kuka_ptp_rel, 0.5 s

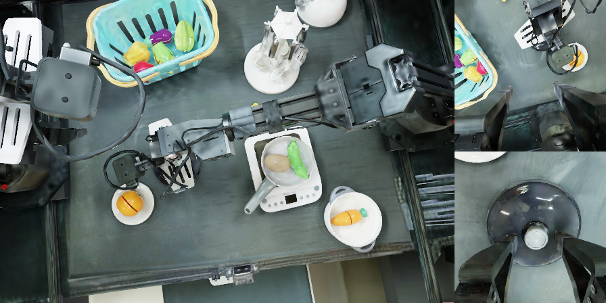R joints 4 49 -37 0 68 -9, -43 120 30, -2 15 -99, 97 23 2, 43. L joints -1 -23 7 0 90 14, 7 194 322, 0 -25 -97, -97 25 -6, 48. Camera -132 11 712, 14 -2 -99, -14 -99 0

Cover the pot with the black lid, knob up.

R: PTP_REL {A1 0.00, A2 -0.08, A3 0.32, A4 0.01, A5 -0.72, A6 0.00}
R: GRIP(0.0)
